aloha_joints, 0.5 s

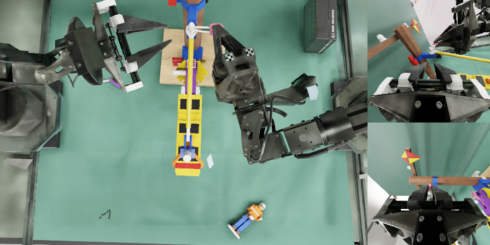R joints 18 10 13 89 -93 24, 85 -37 323, 96 26 4, 4 1 -100, 7. L joints 4 -21 47 -43 -24 61, 88 62 307, 36 -93 -12, -88 -29 -39, 21. Camera -154 8 795, 17 3 -98, 1 -100 -3
[0.074, -0.370, 0.820, -0.747, -0.420, 1.070, 0.28, 0.311, 0.173, 0.223, 1.554, -1.626, 0.412, 0.09]

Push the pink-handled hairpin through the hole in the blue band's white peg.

[0.074, -0.370, 0.820, -0.747, -0.420, 1.070, 0.29, 0.305, 0.195, 0.192, 1.550, -1.620, 0.402, 0.08]
